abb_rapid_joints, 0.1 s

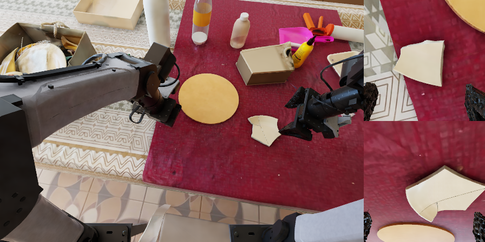R joints -25 101 70 -57 -21 88, 314 -308 64, 18 31 -93, -91 40 -4, 92. L joints -26 104 70 -43 1 -2, 334 63 42, 18 -11 -98, -42 -91 3, 80. Camera 54 3 551, 46 -1 -89, 1 -100 1
T_ROB_R: MoveAbsJ [-25.4,100.6,69.6,-56.8,-21.4,88.0], vmax, fine, tool0;
T_ROB_R: g_MoveTo 92.5;
T_ROB_L: MoveAbsJ [-26.1,104.1,69.9,-43.1,1.0,-2.1], vmax, fine, tool0;
T_ROB_L: g_MoveTo 79.6;

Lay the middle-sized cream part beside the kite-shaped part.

T_ROB_R: MoveAbsJ [-25.6,98.7,67.9,-55.7,-24.0,89.0], vmax, fine, tool0;
T_ROB_R: g_MoveTo 94.0;
T_ROB_L: MoveAbsJ [-26.0,106.2,70.8,-41.0,-0.4,-3.3], vmax, fine, tool0;
T_ROB_L: g_MoveTo 80.1;
